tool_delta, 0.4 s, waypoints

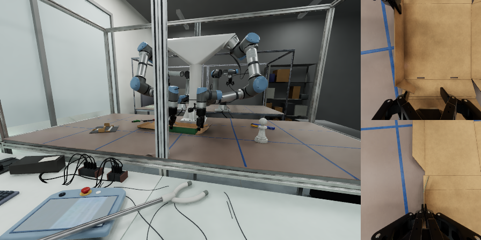R -72 302 1194, -7 99 10, 39 -7 92, 4. L 159 314 1176, 0 100 0, 39 1 92, 88. Camera 341, 0 20 98, 100 0 0

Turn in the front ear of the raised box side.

R500501500501500501496 L493505456499500499500
